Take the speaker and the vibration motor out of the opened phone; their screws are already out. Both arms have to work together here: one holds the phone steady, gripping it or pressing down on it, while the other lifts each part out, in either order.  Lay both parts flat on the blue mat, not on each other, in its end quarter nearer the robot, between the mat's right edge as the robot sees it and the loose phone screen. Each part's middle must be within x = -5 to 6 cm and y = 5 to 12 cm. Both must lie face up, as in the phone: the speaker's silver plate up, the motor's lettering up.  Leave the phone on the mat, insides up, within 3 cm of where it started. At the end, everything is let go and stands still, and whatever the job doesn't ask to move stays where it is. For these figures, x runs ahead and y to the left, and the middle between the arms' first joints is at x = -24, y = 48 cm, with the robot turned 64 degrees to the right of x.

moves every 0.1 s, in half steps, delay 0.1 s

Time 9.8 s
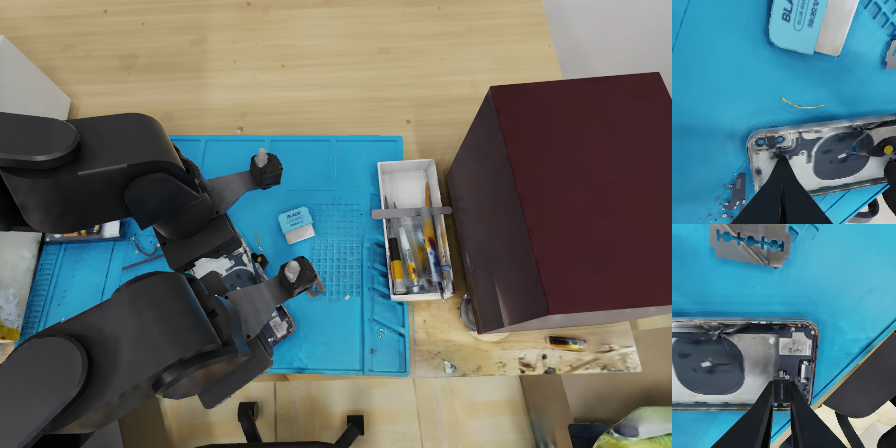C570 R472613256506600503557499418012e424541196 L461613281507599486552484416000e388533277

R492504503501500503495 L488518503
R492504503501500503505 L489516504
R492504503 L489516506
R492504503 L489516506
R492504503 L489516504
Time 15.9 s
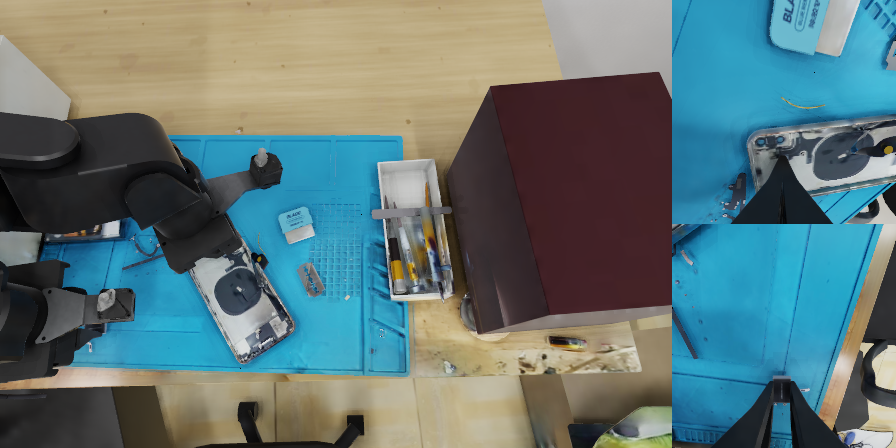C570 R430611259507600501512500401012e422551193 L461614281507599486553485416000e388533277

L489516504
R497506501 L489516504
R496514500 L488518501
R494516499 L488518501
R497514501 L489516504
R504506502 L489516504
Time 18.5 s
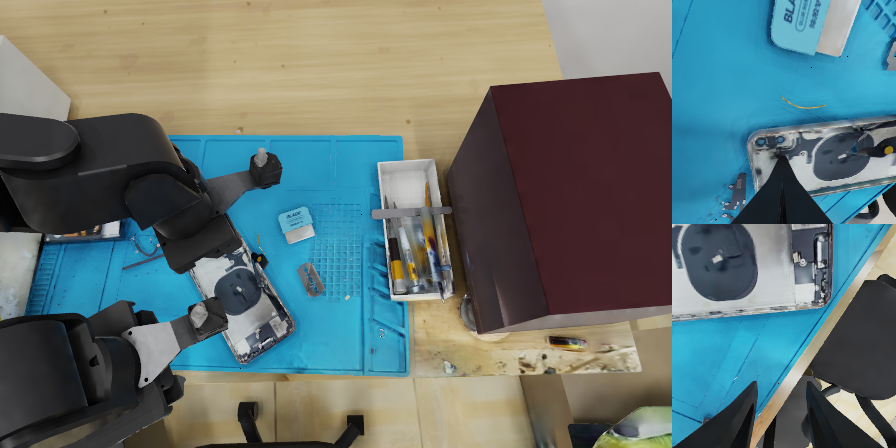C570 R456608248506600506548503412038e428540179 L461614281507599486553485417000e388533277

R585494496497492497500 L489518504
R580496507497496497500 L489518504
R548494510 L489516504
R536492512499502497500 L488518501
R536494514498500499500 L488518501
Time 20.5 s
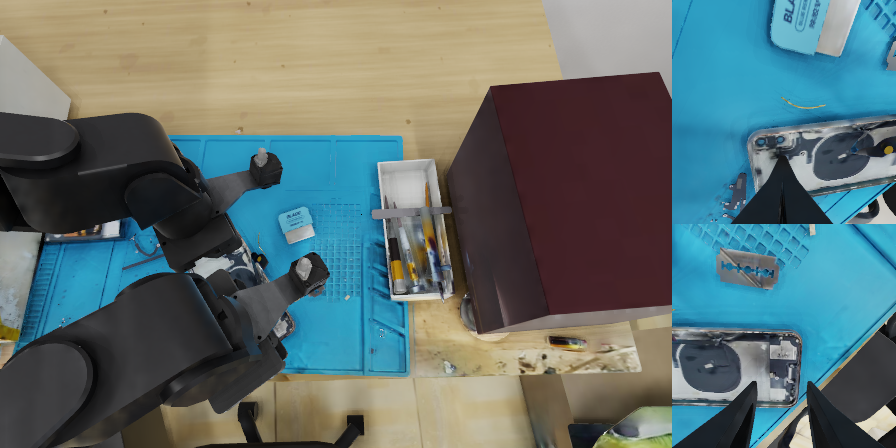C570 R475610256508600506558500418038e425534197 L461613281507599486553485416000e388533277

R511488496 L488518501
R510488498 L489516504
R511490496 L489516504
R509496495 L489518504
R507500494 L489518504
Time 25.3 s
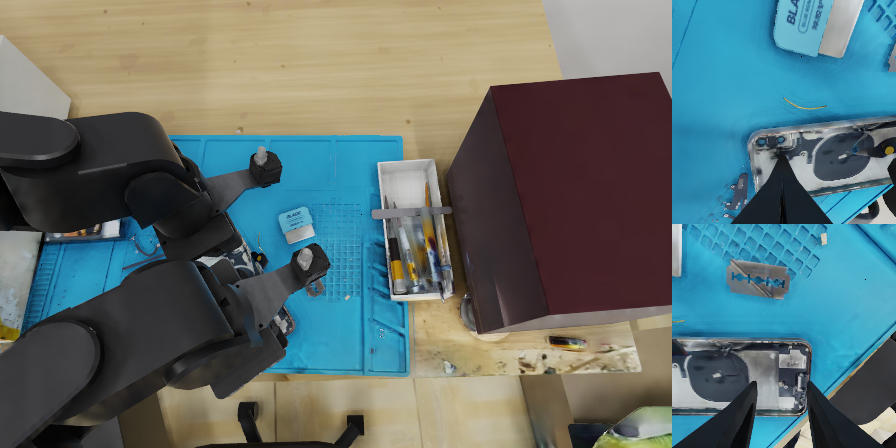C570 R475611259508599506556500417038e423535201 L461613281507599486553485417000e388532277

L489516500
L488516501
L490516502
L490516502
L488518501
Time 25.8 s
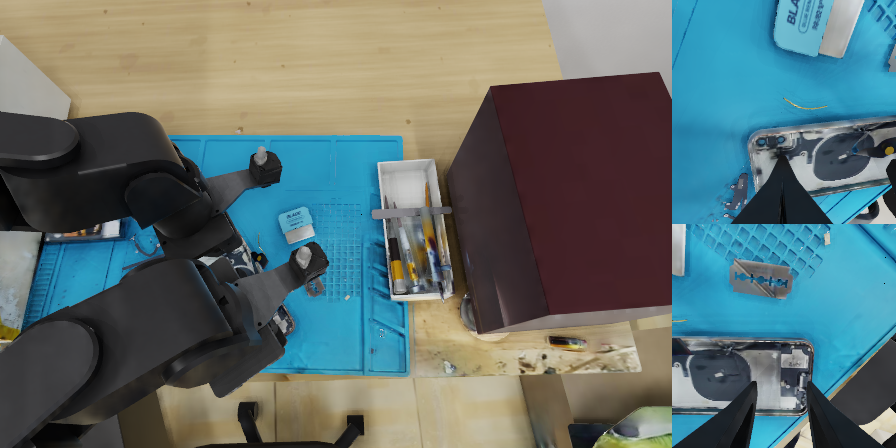C570 R475611259508599506557501418038e423535201 L461613281507599486553485417000e388532277

L489516500
L488516501
L490516502
L488516501
R500506500 L488518501
R499510502 L488516501
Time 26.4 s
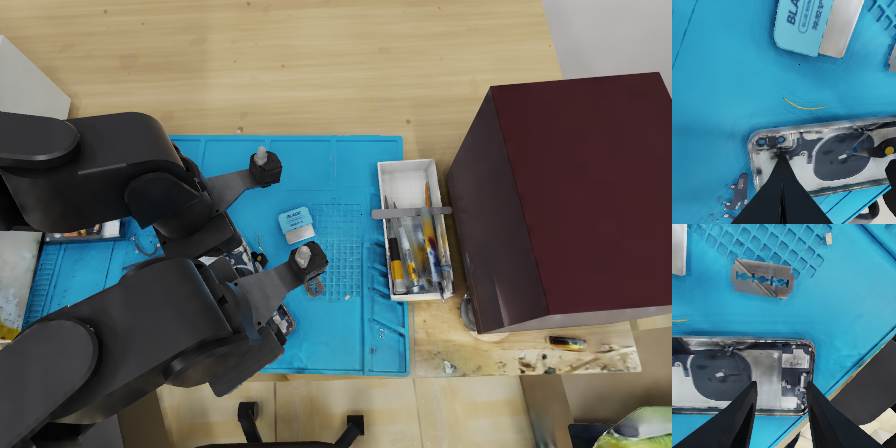C570 R475611260508599506557501418038e423535201 L461614281507599487553485417000e388532277

R499512502 L490516502
R499510502 L488516501
R502508501 L490518502
R503506499 L490516502
R502504501498500499496 L488516501
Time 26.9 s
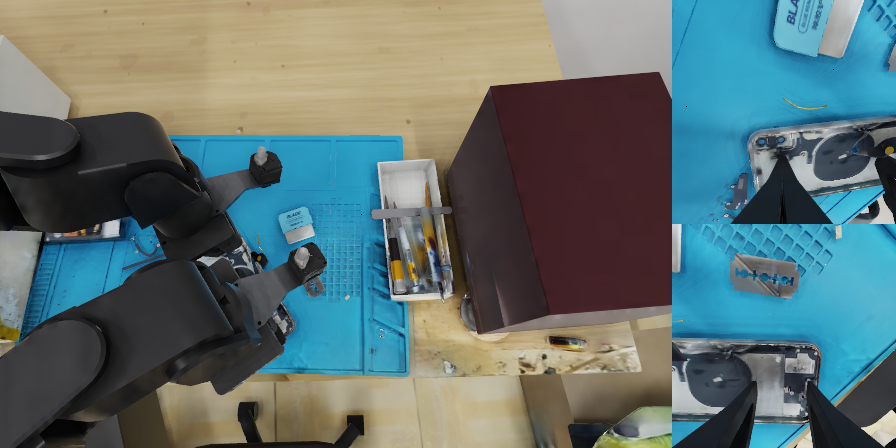C570 R475613260508599507557501418038e423536202 L461613281507599486553485416000e388532278

R502504501 L489518500
R499504502500500500490 L488516501
R496504505501500498492 L488516501
R495504507500500500490 L488518501
R493504506499498502491 L490516502
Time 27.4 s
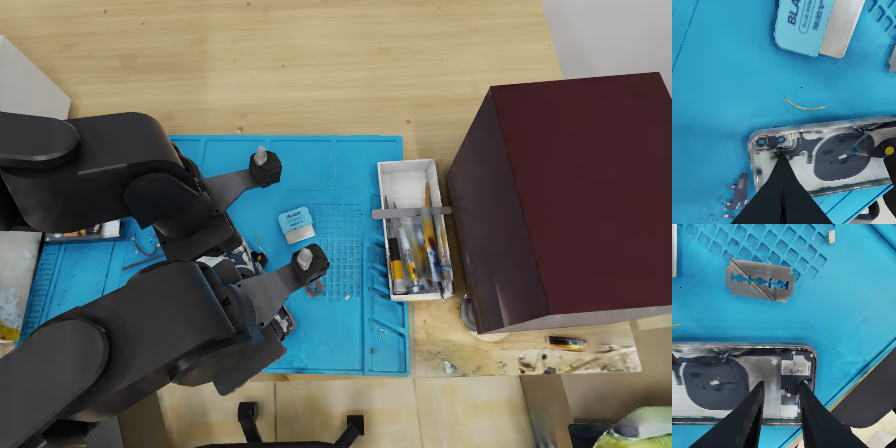C570 R474613260508599507557501418024e423536203 L461614281507599487553485417000e388532278

R499502502500500500490 L490516502
R501500503501500498495 L488516501
R502500501500500500492 L489518500
R500500500500500500493 L488516501
R500500500498502499493 L490516502
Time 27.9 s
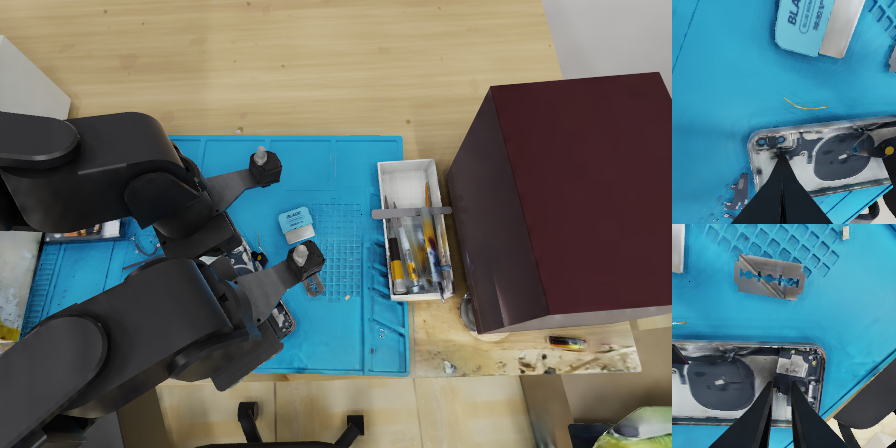C570 R474613260508599507558501418014e422536203 L461613281507599487553485417000e388532278

R501500498498502499495 L490516502
R500500500500500500495 L491518500
R499500502500498500505 L489518500
L488516501
R502500501 L489516500
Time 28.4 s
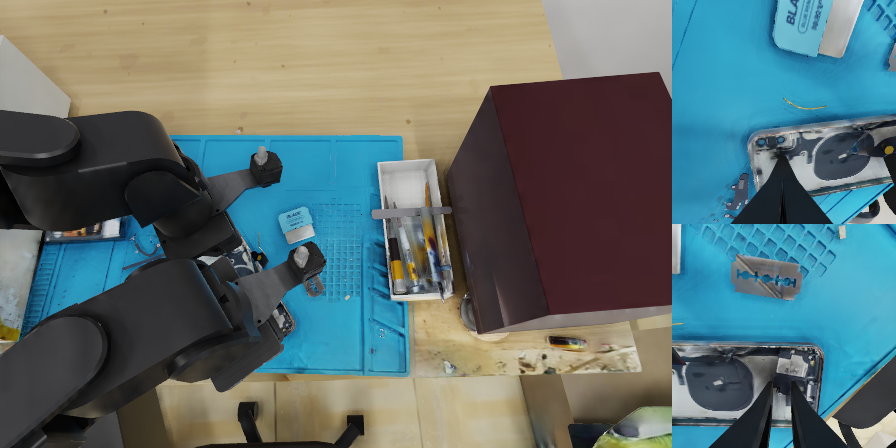C570 R474613260508599507557501418014e422536203 L461614281507599486553485417000e388533277

R502498501 L488516501
R504488500 L488516501
R509478500 L488516501
R514462493 L488516501
R519448487 L488516501
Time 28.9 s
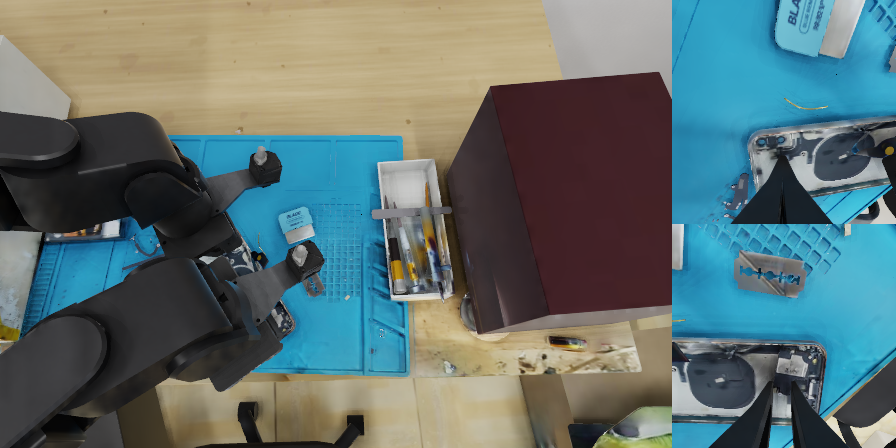C570 R473612261507600506558501419014e423535202 L461614281507599487553485417000e388532278

R524454486 L488516501
R526472485 L488516501
R513490490 L490516502
R510490493 L488516501
R510492493 L491516500
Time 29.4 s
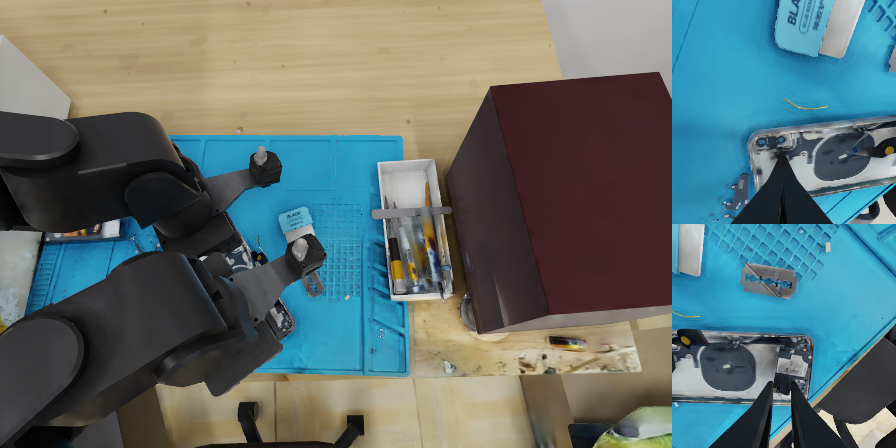C570 R475608260508599507559501419014e424533200 L461614281507599486553485417000e388532278

R510492491 L488516501
R510492491 L489516500
R512492492 L488516501
R513492490 L490516502
R513494490 L489516500
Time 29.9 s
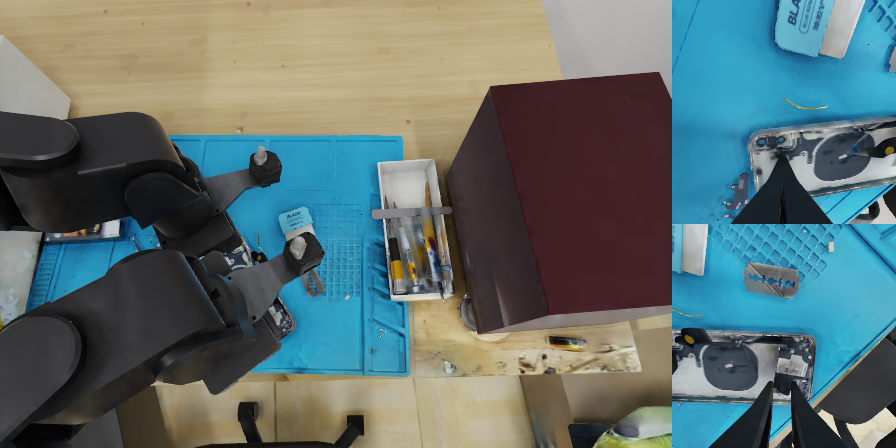C570 R475608260508599507559501419014e424533200 L461614281507599487553485417000e388532278

R513492490 L489518500
R513492490 L489516500
R513492490 L488516501
R484494477501508498500 L500500500497498501500
R457494464501510498500 L509482500496498498500
R436496463502502501500 L518466499498496495500
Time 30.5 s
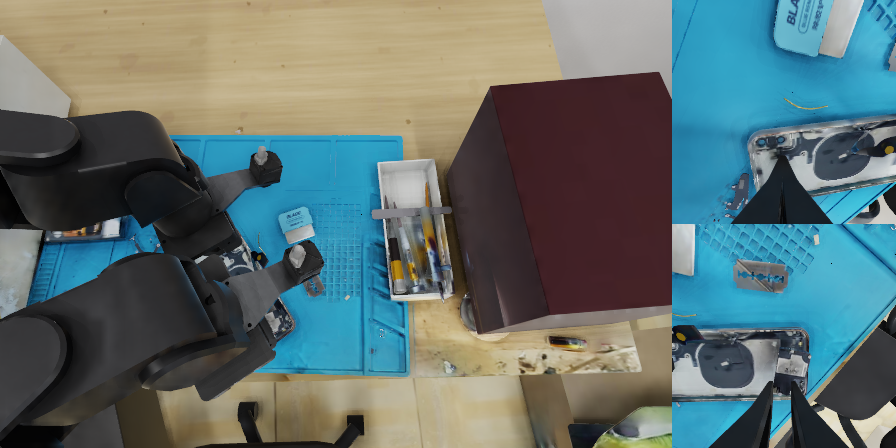C570 R473606256510599506553499415014e426534195 L461613282506599486554485417000e388532278

R446504483 L519466497498498495500
R437504503502498501500 L521440492495502498500
R434498501500508500500 L524412495492500499500
R420502498502504501500 L530392502493498497500
R450504495 L525418498
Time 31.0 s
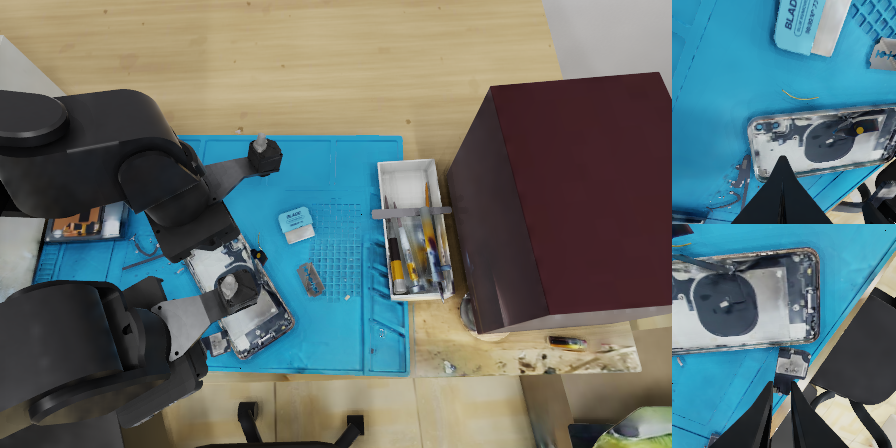C570 R457607254509599504547500412014e428537185 L463603281504598483554484417000e389528278

R451504496502502501500 L517428501496500498500
R446502498501512498500 L511422500493500501500
R425506502502508501500 L519402506496498498500
R446506504 L521416507
R450502519 L517426505498498495500
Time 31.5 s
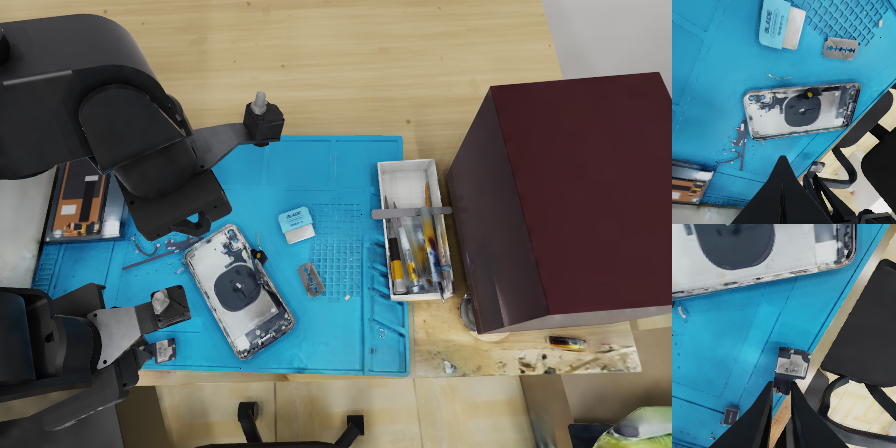C570 R442609253508600504542500409014e427541184 L465589281502598481554483418000e390519278

R448498529501504498500 L509428500496500500500
R432502540 L513418501
R420506557504494502500 L520418504499498493500
R429504556 L515428505498498495500
R454504541 L511452496
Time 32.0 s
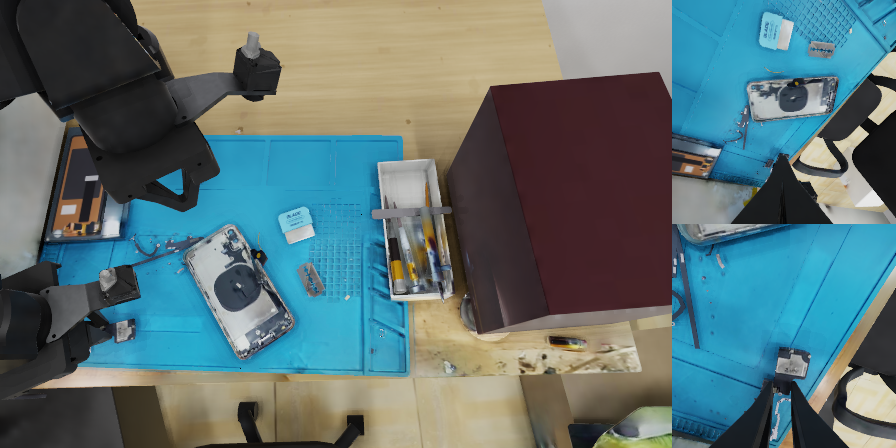C570 R430610260509600503538500407014e424544190 L465577282500598478555482418000e389513279

R459504548 L512468499e498484504
R464506556 L511474490e498486505
R469506550 L512478468489500495500
R480512530 L508482482
R498520510 L507484484
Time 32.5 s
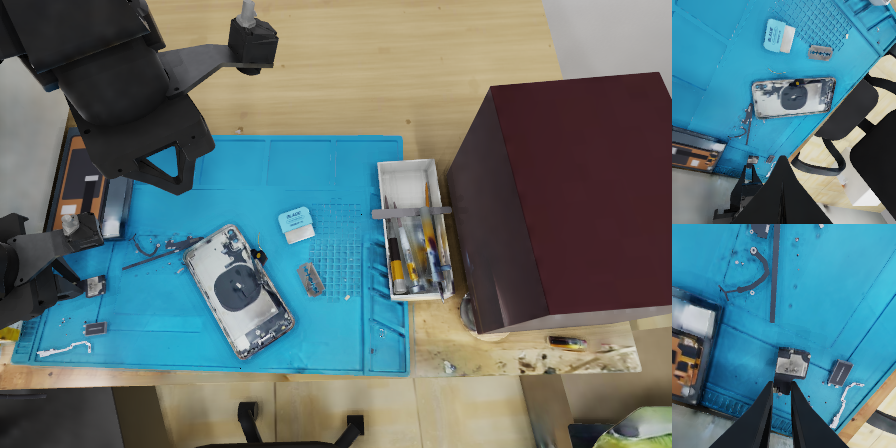C570 R421610271509599506541502409014e420547200 L465575284501598479556482419000e389512279

R504522502 L507484484
R498516504 L507482484
R499506508 L506482485
R499504508 L506484485
R499502506500500500514 L506484485
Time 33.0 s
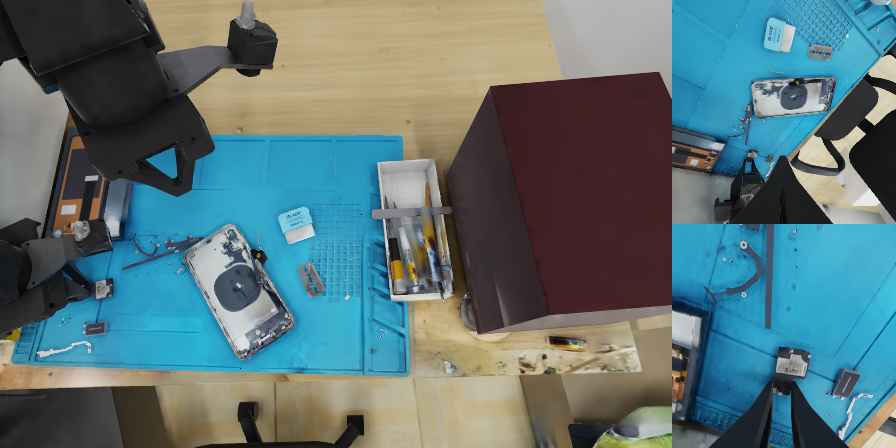C570 R422614270509600504539500408013e419549200 L465575283501598479556482419000e389512279

R498502505500500500509 L507482488
R498500505501500498505 L507482490
R497500507 L507484490
R495488507 L507484490
R496476505 L507482490
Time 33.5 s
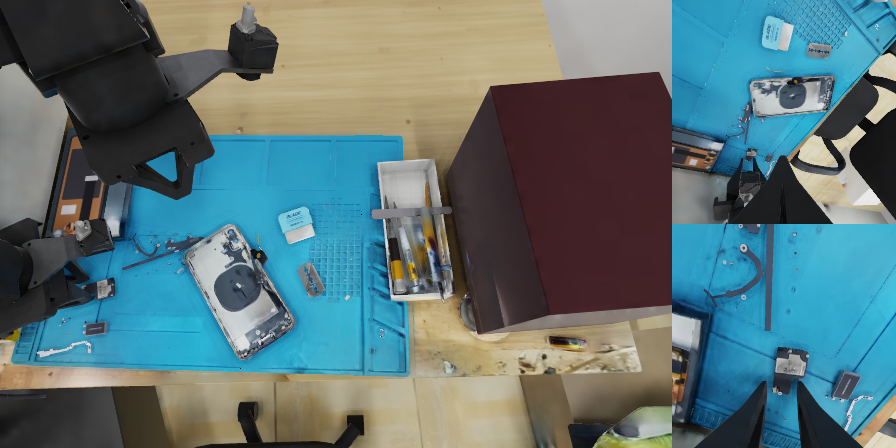C570 R422614270510599504539500408023e420548200 L465575283501598479556482419000e389512279

R499460502501498498507 L506482492
R506454496501498498507 L506484492
R511456494502498496505 L507484488
R513468486 L507484488
R514480482500500500511 L507482494
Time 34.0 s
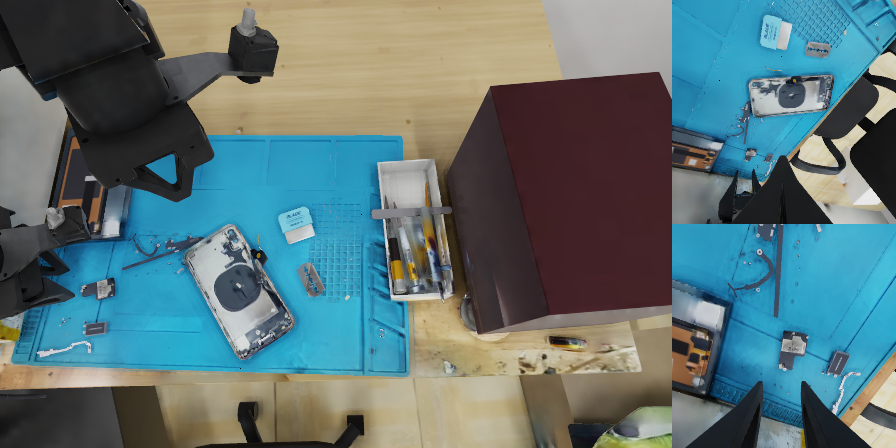C570 R421606269510599505540500408031e422544200 L465575283501598478555482419000e389512279

R515482485501500498511 L508482492
R516484483501502498506 L508482492
R514482484 L506484492
R515482485 L506484485
R515484487 L506484485
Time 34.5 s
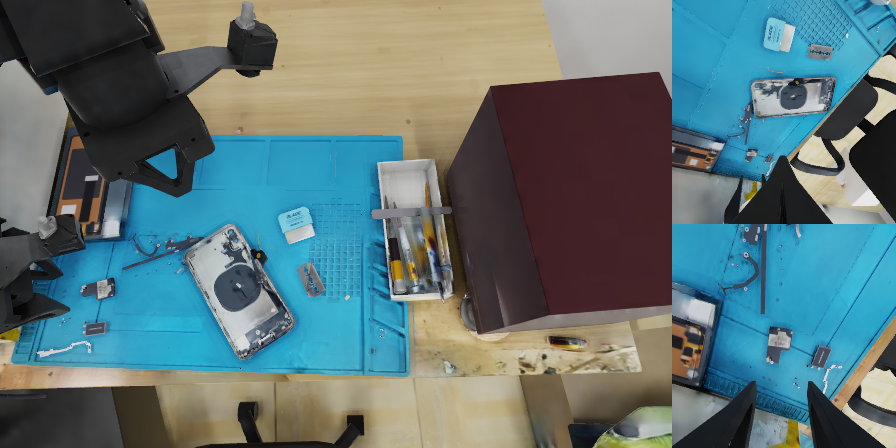C570 R423603267510599505540501408039e423542197 L465575283501598479556482419000e389512279

R511488490 L507482488
R510492493 L508482492
R509494495 L507482494
R509494495 L508484492
R509494495 L507484490
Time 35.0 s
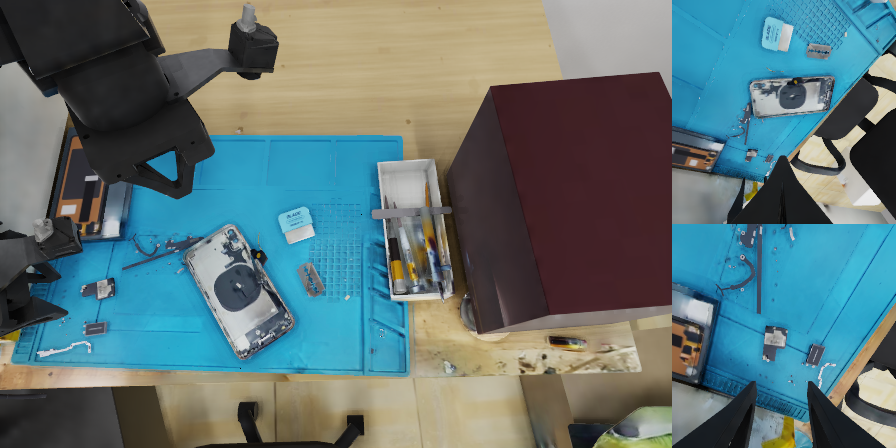C570 R423603266510599505540501408039e424541196 L465575283501598479555482419000e389512279

R509494495 L507482490
R509494495 L507482488
R509494495 L507484490
R509496495 L507484490
R506498496 L507482488
L507482490
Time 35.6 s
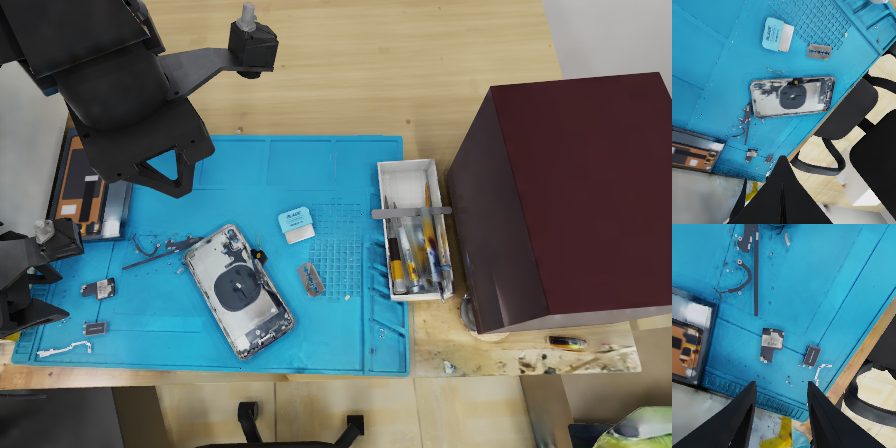C570 R424602266510599505539501408039e424541196 L465575283501598479556482419000e389512279

L507482488
L507484490
L507484490
L507484488
L507482490
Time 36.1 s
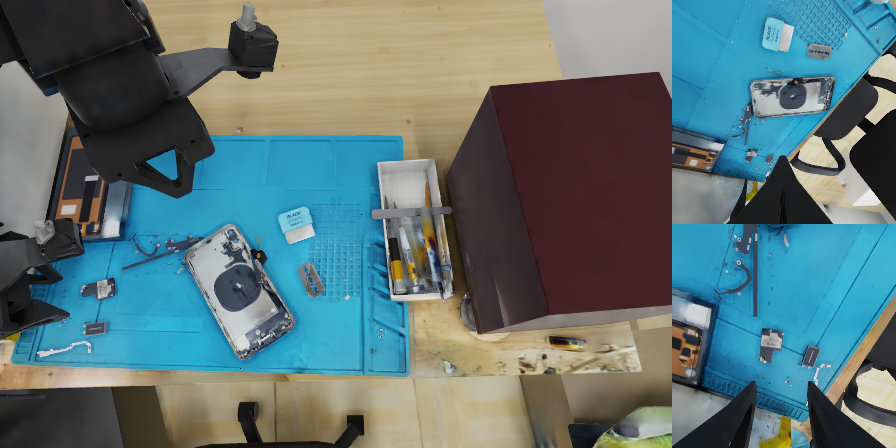C570 R424602266510599505539501408039e424541196 L465575283501598479556482419000e389512279

L507482488
L507484490
L507484490
L507482490
L507482490
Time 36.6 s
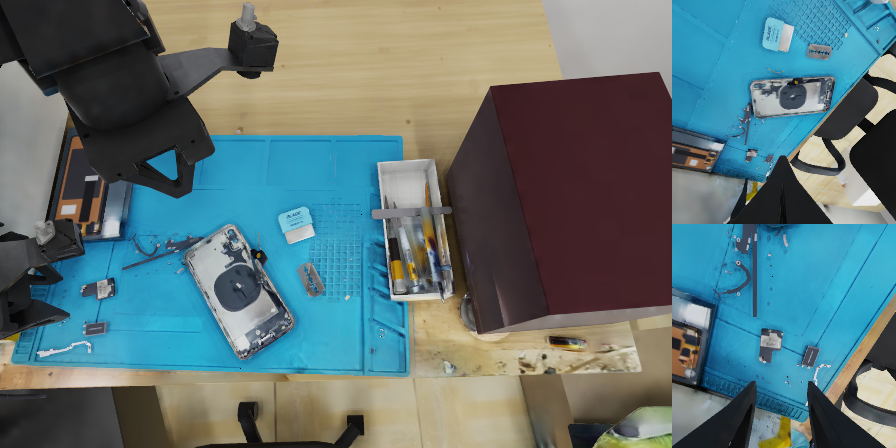C570 R424602266510599505539501408039e424541196 L465575283501598479556482419000e389512279

L507484490
L507484490
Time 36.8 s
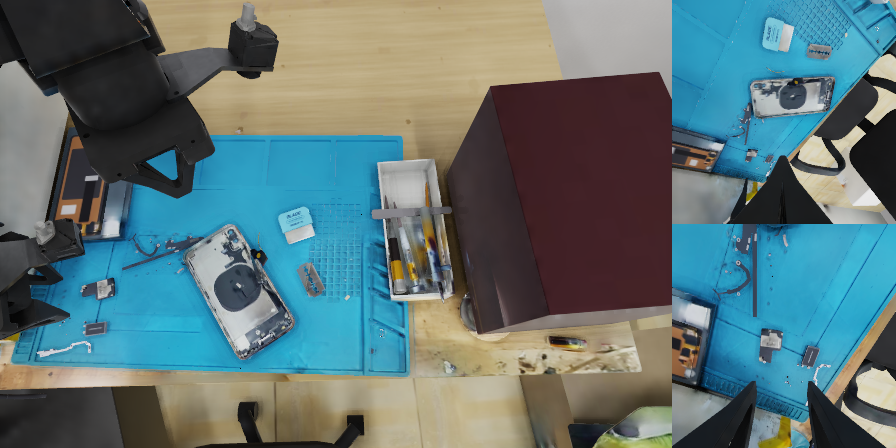C570 R424602266510599505539501408039e424541196 L465575283501598479556482419000e389512279

done
